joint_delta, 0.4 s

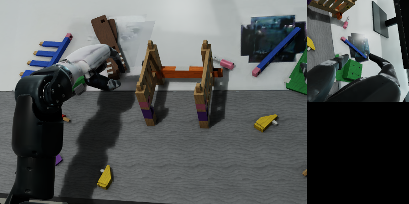R joints -17 -44 19 -19 -23 23 -6, 484 -252 183, 69 47 -55, 68 -14 72, 35, tips 3 86 173, 5 143 186, -7 91 119, -28 92 121, -46 95 119. L joints -35 0 7 -1 79 1 -53, 527 111 73, 13 -46 -88, 98 -7 18, 24, tips 14 105 164, 16 154 170, 22 103 108, 41 105 108, 58 110 105. Camera -27 -184 720, 58 25 -77, 16 -97 -19

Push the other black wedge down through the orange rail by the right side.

R500500500500500500500505t500500500i500499500 L592555467382464483478498t500500500i500500500
